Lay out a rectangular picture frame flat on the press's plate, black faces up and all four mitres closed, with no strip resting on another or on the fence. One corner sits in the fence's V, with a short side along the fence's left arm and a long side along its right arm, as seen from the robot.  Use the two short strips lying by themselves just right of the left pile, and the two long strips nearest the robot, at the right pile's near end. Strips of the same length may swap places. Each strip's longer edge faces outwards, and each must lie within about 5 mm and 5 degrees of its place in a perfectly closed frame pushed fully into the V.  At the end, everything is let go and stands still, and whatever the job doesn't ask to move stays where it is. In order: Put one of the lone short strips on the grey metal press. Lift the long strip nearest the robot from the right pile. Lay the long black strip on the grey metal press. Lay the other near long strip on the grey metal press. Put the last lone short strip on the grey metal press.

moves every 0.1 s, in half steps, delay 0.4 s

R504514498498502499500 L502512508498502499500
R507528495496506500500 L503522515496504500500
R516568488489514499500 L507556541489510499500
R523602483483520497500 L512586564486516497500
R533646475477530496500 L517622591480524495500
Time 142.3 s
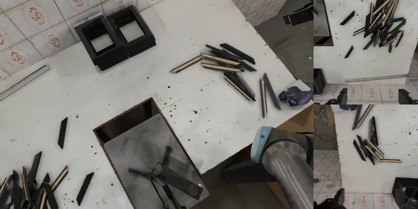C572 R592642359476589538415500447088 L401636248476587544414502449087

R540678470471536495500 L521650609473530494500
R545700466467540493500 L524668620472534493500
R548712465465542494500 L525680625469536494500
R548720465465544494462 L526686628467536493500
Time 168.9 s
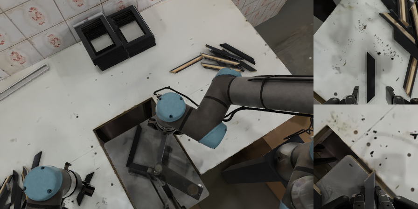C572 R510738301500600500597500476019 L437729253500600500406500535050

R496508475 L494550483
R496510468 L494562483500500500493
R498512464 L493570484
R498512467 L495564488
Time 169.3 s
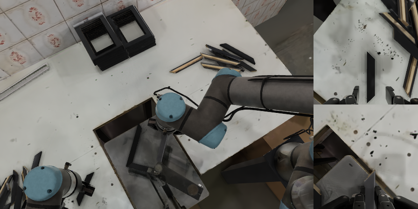C572 R510738300500600500597500476019 L437730253500600500406500535044

R501512470 L496554491
R502510476 L497542494
R501508482 L499530495
R501506487 L499520497
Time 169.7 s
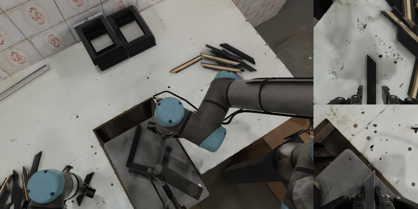C572 R509739296500600500597500476019 L437737252500600500406500535037

R500504491 L499514497
R501504494 L499510497500500500463
R502502497 L499508497500500500463
R502502497 L499506497500502500463
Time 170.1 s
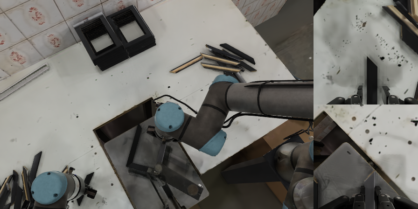C572 R509740294500600500597500476019 L436742251500600500406500535037

L499504497
L499502497500500500471
L499502497498500499481
L499502497498500499481
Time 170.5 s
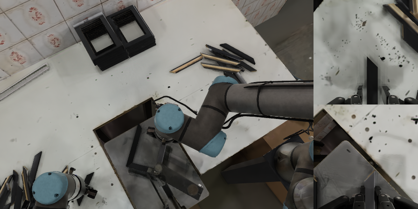C572 R509740293500600500597500476019 L436743251500600500406500535029

L499502497498500499481
hold
R502500501500500500521 L499496497
R500498500500500500521 L499490497
R500498500500500500521 L508466507500492500490
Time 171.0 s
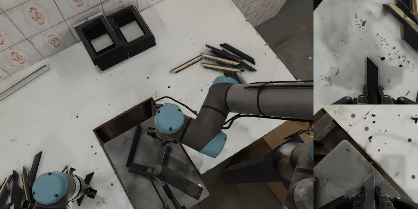C572 R509741293500600500597500476019 L436743251500600500406500535019

R499496502500500500521 L515444513500484500490
R499484506499500502512 L542416543502458501490
R501472510 L565398564502438501490
R509442528 L597398592500410500490
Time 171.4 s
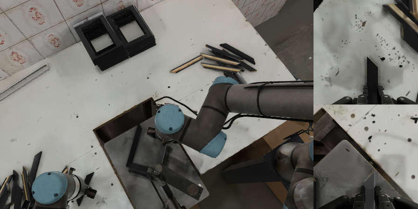C572 R509741293500600499597499476028 L436743250500600499406500535019

R518416545 L619404614500390500490
R540392571 L640422630500376500490
R560374592 L653438643500366500490
R588374612 L662458648500362500490
